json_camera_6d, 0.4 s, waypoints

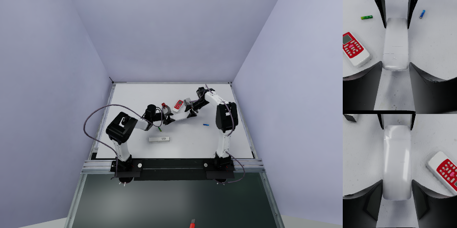R 116 1 1021, -79 49 37, -29 -83 47, 50. L 13 23 999, 93 -13 33, 28 84 -47, 48. Camera 957, 1 -52 -85
{"right": {"position": [0.116, 0.001, 1.021], "rotation": [-0.539, -0.266, -0.799, -0.289, -0.833, 0.472], "gripper": 0.050}, "left": {"position": [0.013, 0.023, 0.999], "rotation": [0.216, -0.533, -0.818, 0.285, 0.836, -0.470], "gripper": 0.048}}

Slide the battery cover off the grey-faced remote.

{"right": {"position": [0.117, 0.003, 1.023], "rotation": [-0.548, -0.261, -0.795, -0.291, -0.831, 0.474], "gripper": 0.007}, "left": {"position": [-0.013, 0.030, 0.995], "rotation": [0.220, -0.537, -0.814, 0.297, 0.832, -0.469], "gripper": 0.043}}
